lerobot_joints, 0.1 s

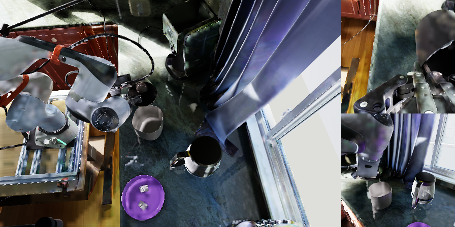R joints -11 -25 -11 -144 35 104 47, 382 4 232, 5 65 -76, 99 9 14, 6. Camera 520 -470 1023, 3 44 -89, 100 -7 0
{"j1.pos": -11.1, "j2.pos": -25.0, "j3.pos": -10.6, "j4.pos": -143.7, "j5.pos": 34.9, "j6.pos": 104.4, "j7.pos": 46.8, "grip.pos": 7}

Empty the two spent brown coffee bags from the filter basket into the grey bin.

{"j1.pos": -11.1, "j2.pos": -15.6, "j3.pos": -17.1, "j4.pos": -139.8, "j5.pos": 40.5, "j6.pos": 97.0, "j7.pos": 39.4, "grip.pos": 0}
